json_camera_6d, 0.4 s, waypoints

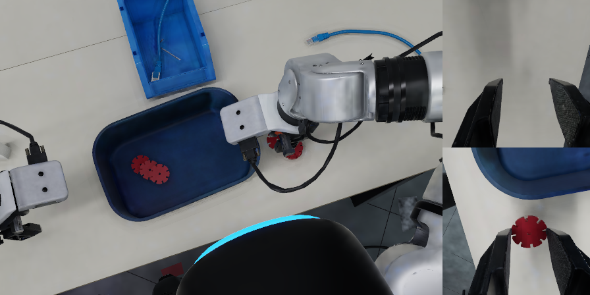R 83 -14 633, -9 33 94, -23 -92 31, 30. L -258 91 592, 13 26 96, 34 90 -29, 41. Camera 693, 0 -30 -96
{"right": {"position": [0.083, -0.014, 0.633], "rotation": [-0.970, 0.187, -0.156, -0.227, -0.924, 0.308], "gripper": 0.030}, "left": {"position": [-0.258, 0.091, 0.592], "rotation": [0.931, -0.363, -0.027, 0.341, 0.896, -0.286], "gripper": 0.041}}

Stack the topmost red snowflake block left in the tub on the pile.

{"right": {"position": [0.110, -0.014, 0.662], "rotation": [-0.951, 0.270, -0.152, -0.305, -0.906, 0.293], "gripper": 0.025}, "left": {"position": [-0.258, 0.091, 0.592], "rotation": [0.932, -0.363, -0.027, 0.341, 0.896, -0.286], "gripper": 0.040}}
